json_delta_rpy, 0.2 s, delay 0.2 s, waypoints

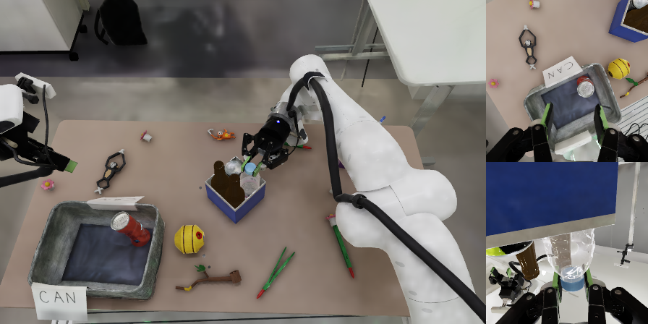R 475 -38 172, -85 53 3, -53 -85 1, 30. L 399 350 349, 19 -29 -94, -51 -85 15, 55. Camera 28 -5 952, 51 -2 -86, -2 -100 0

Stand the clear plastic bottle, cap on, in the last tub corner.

{"right": {"position": {"x": 0.2, "y": -0.4, "z": -11.2}, "rotation": {"roll": 0.1, "pitch": -0.4, "yaw": 0.2}, "grip": 0.00}, "left": {"position": {"x": -0.1, "y": 0.7, "z": 0.1}, "rotation": {"roll": 0.0, "pitch": 0.8, "yaw": 0.0}, "grip": 0.62}}
